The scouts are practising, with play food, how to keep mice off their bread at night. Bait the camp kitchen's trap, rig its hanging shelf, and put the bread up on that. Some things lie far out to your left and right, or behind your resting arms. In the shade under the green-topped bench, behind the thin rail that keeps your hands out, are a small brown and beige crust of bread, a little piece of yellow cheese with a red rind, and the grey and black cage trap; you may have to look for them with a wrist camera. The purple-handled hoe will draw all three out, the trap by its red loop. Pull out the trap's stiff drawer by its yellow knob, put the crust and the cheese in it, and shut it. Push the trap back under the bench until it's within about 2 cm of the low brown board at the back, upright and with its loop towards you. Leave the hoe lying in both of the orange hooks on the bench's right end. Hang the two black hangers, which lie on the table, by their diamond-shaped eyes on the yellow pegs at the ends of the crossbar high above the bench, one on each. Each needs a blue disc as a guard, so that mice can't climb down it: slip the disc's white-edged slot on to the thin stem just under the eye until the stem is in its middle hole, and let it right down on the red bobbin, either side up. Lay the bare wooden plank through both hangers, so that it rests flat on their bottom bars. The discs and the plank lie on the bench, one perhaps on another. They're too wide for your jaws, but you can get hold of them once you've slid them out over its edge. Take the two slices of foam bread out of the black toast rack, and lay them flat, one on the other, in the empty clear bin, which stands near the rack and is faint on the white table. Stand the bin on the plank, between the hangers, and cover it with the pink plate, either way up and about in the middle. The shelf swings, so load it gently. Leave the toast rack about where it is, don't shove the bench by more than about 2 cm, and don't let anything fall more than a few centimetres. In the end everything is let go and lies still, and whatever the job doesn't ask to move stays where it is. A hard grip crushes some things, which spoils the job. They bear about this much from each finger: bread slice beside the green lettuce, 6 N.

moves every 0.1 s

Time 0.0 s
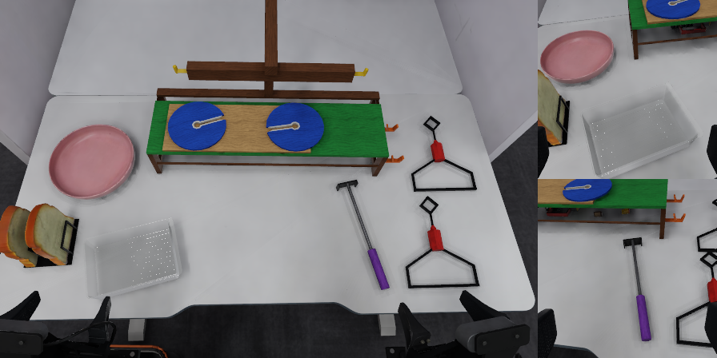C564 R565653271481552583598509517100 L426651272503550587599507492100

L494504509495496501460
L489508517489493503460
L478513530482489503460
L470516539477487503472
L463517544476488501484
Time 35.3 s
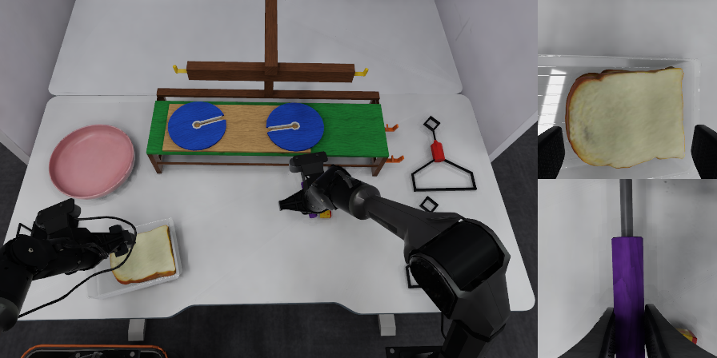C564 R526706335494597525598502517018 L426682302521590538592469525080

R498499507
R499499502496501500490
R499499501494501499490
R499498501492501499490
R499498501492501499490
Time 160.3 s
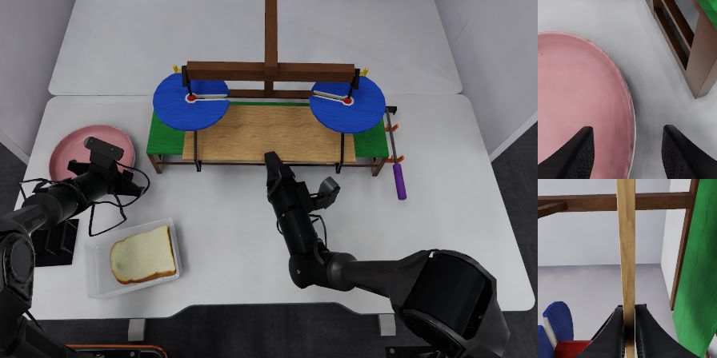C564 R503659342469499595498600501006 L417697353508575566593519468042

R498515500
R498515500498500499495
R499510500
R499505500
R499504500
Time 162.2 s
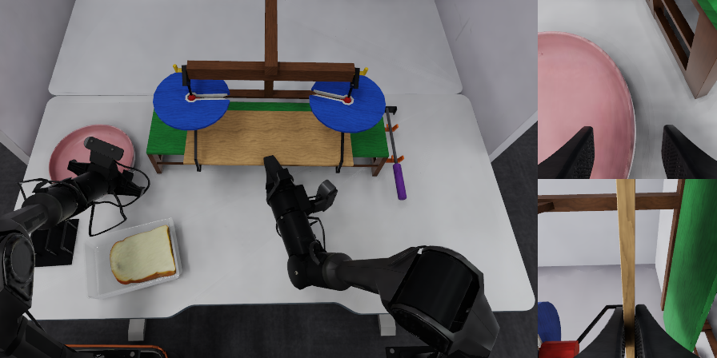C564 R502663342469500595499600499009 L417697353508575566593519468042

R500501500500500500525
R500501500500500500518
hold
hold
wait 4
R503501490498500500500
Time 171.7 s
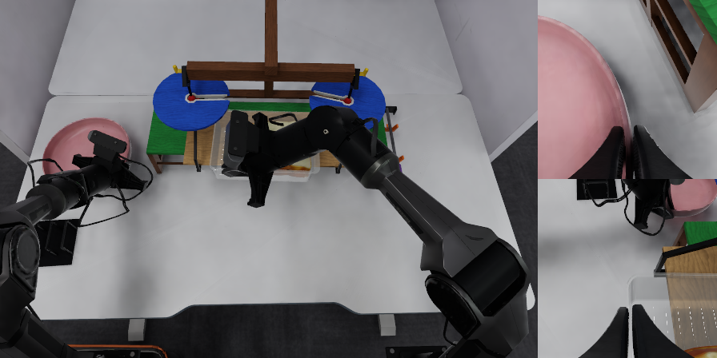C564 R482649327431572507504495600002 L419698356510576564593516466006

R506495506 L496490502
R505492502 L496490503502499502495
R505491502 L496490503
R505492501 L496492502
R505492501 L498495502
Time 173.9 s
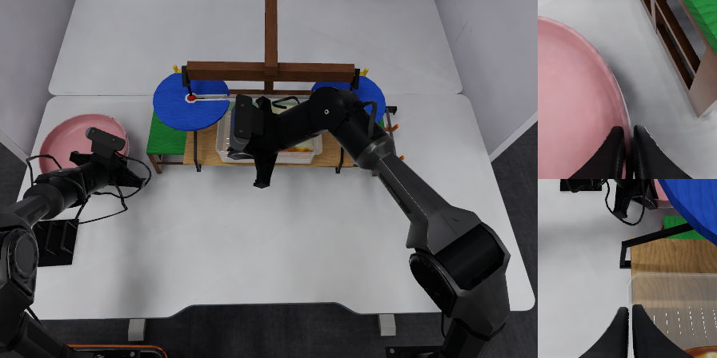C564 R484650336431572508503492600002 L418695357509575565593518467006

R498511513
R498508507
R498505503
R498506501
R498507501
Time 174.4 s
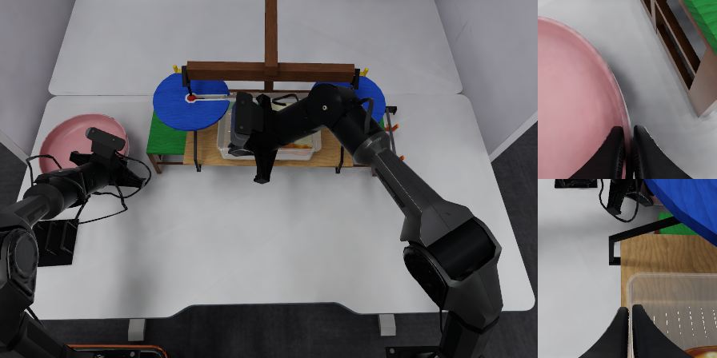C564 R484652339431572508503492600002 L418695357509575565593518467006

R498509501 L506494495501499503495
R499512501 L512488490501497506495
R499512501 L520478475502495510495
R499510502 L526473463502493512495
R499507503 L531468454505492511495
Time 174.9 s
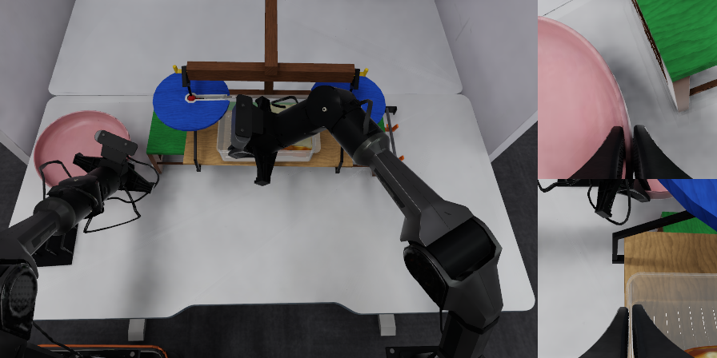C564 R484653338431572507502492600002 L423687352499573569591529471006

R499506502 L533466451507492509495
R499506502499501501517 L534464451508494506495
R499506501499501500517 L534462452509496505495
R500505501499501500511 L534461454509498501495
R500504499 L534460456508500500495
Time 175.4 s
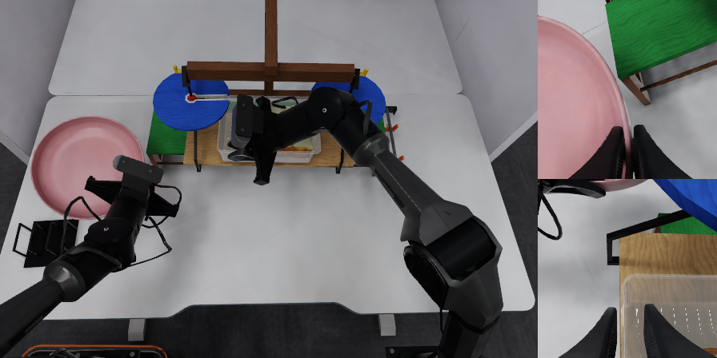C564 R484654339430571508503492600017 L440667332490560580591539483006

R503495499 L535460457506503497495
R507486498 L536462457504505496495
R510478498 L538463457502509495495
R512471497 L540463458501512494495
R511475486499500499500 L542464457501515494495
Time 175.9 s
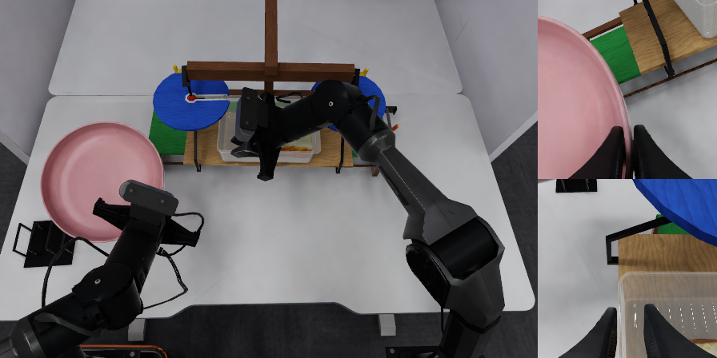C564 R486651339430571507504493600017 L455651316502554584592532477006

R510482475 L543465456501517494495
R521486468496505494500 L544466457501519495495
R532487466493511490500 L546467458501520496495
R550479470494519488500 L551473459500523498495
R563472472495525488500 L555478460499524500495
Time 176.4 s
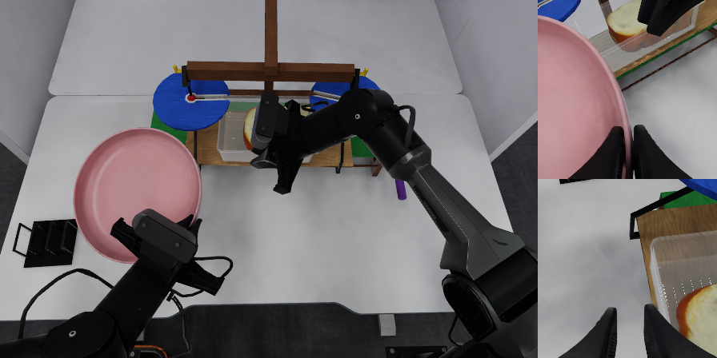C564 R498642329438577512518499598017 L475634296533552579584522451006

R574477474495530489500 L561493467494525505495
R580484477493534491500 L568506473490527509495
R584498478492536493500 L573520489487528512495
R584507477491538495500 L575526502486528512495
R583512476493539497500 L566526519488526510495
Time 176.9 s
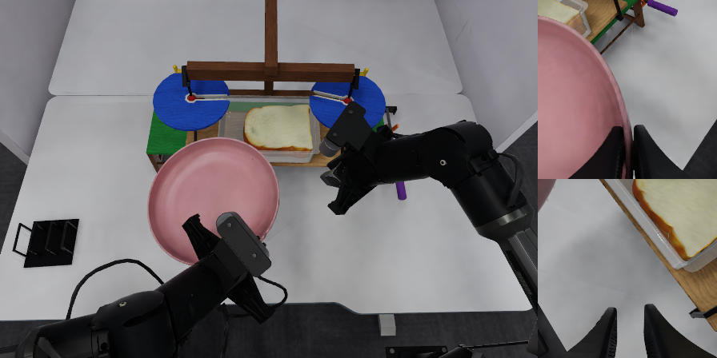C564 R529638318456585530561505579017 L500637289548568555561519423006

R582513477496540499500 L556523530491524508495
R582513478501542500500 L540517530494520505495
R581512480506543501500 L529513525497516503495
R581513480509545502500 L518507515499510501495
R581515481511546501500 L512503508501506499495
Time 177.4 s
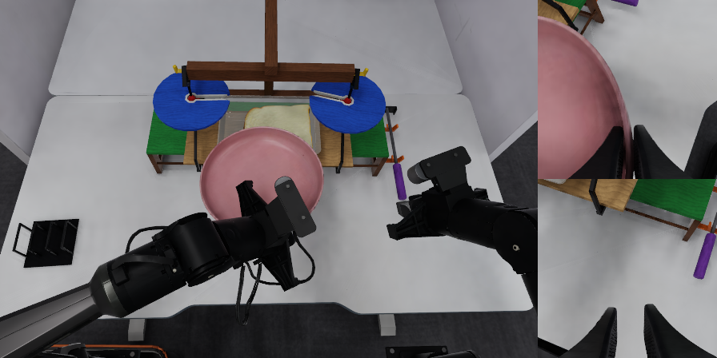C564 R561645307478583551595506531017 L512643297552577538542516410006

R574514482512543501500 L509501505501503498495
R567513483512539500500 L508501504
R550508488510529499500 L507501504
R537504491507521498500 L507501504
R521500496505511498500 L506501503
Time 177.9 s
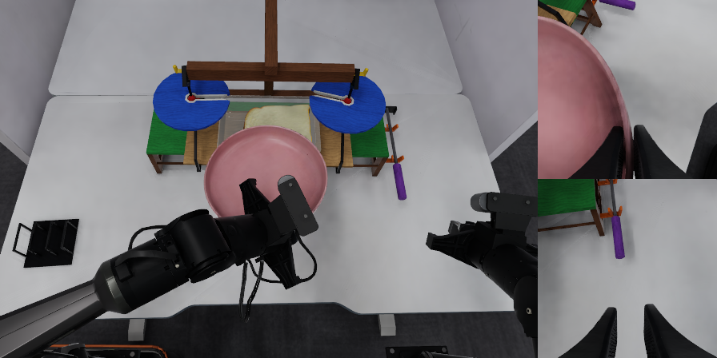C564 R582650301504576565599506487017 L513643298554576537540516410006

R512498499503506498500 L504501502
R505498500502502499500 L502500501
R504497500
R503497500
R502497500
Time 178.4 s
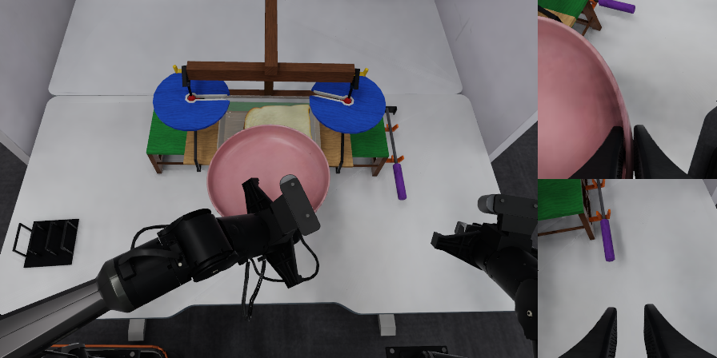C564 R585650300507575565598505483017 L514644298554575537540516410006

R501498500
hold
hold
hold
hold
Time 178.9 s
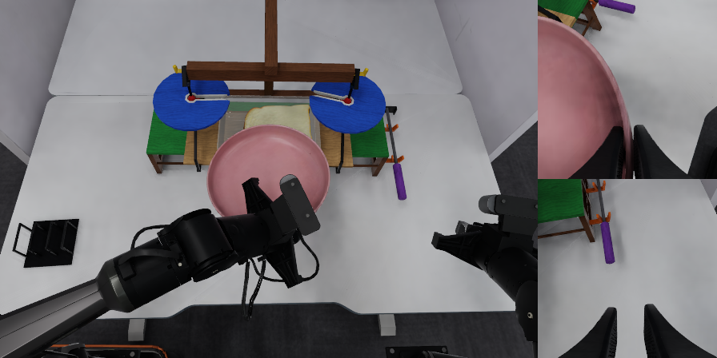C564 R585649300507575566598505483017 L514643298554575537540516410006

L500500504502500503495
L501501508503499505495
L500502515503499505495
L498503520502499505495
L497503523500500504495
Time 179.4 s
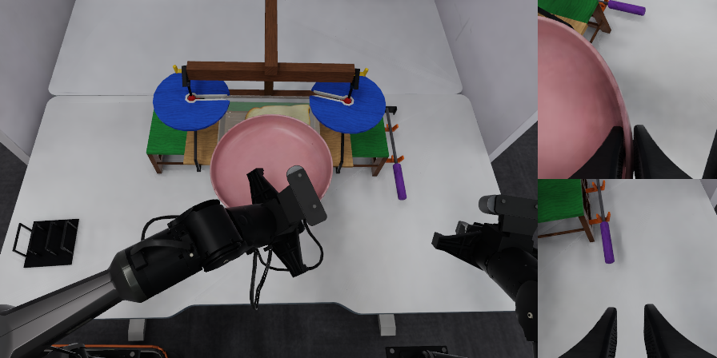C564 R585649300507575566598505483017 L515643304552575540540520411006

L496503525500500503495
L497502525
L498502524
L498502525
L498502525
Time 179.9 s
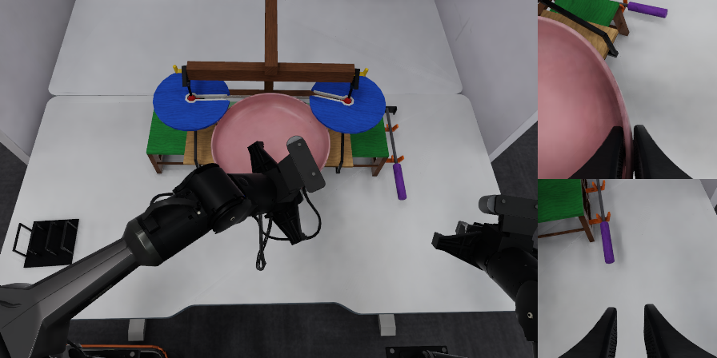C564 R585649300507575566598505483017 L515643315551576541540521411006

L498502525
L498502524
L498502524
L498502524
L498502522
